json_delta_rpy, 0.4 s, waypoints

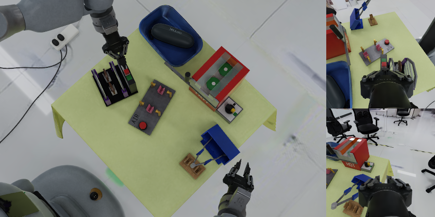R 619 -336 192, 70 25 -67, 34 -94 -1, 22. L 571 184 136, -17 -51 -84, -95 32 0, 0. Camera 361 -228 1448, 15 16 -98, 72 -69 0

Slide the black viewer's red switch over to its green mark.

{"right": {"position": {"x": 0.2, "y": 0.0, "z": 0.1}, "rotation": {"roll": 0.0, "pitch": 0.1, "yaw": 0.0}, "grip": 0.22}, "left": {"position": {"x": -1.4, "y": 11.4, "z": 27.2}, "rotation": {"roll": 0.4, "pitch": 0.5, "yaw": -0.7}, "grip": 0.15}}
